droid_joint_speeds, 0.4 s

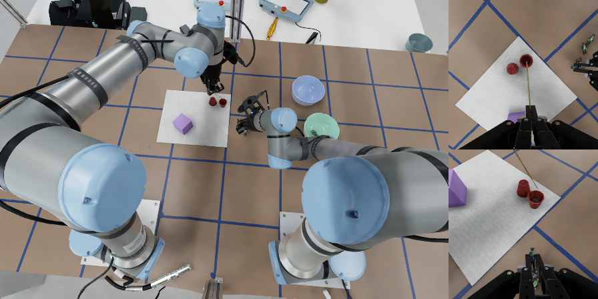R joints 101 -71 132 -178 -72 -30, 486 -59 54, 37 39 -85, 72 -70 0, 10. L joints -107 -110 -87 -76 92 27, 545 77 181, -6 5 -100, -70 -72 0, 2. Camera 60 -9 883, 33 2 -94, 8 -100 1

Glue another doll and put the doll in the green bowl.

[-0.04, 0.05, -0.03, -0.10, 0.23, -0.17, 1.00, 0.00, -0.02, 0.02, -0.02, 0.01, 0.00, 1.00]
